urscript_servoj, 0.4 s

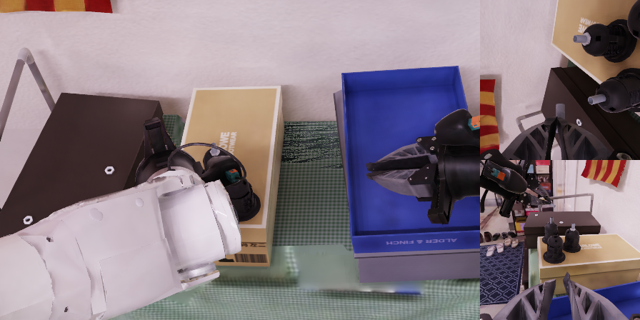R joints 7 -51 -15 -69 82 3 51, 552 -2 213, 17 93 -34, 98 -18 -1, 15. L joints -55 -62 67 -108 -86 46 21, 575 279 218, 77 35 -53, -51 -17 -85, 7. Camera -2 3 957, 61 18 -78, 11 -98 -14
servoj([0.1139, -0.8892, -0.2611, -1.2046, 1.4375, 0.0559, 0.8824]) # right
rq_move(212) # right
servoj([-0.9582, -1.0791, 1.1686, -1.8780, -1.5023, 0.8000, 0.3691]) # left
rq_move(235) # left

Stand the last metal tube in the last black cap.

rq_move(211) # right
servoj([-1.0176, -1.2568, 1.2992, -1.9381, -1.3069, 0.7145, 0.2682]) # left
rq_move(255) # left
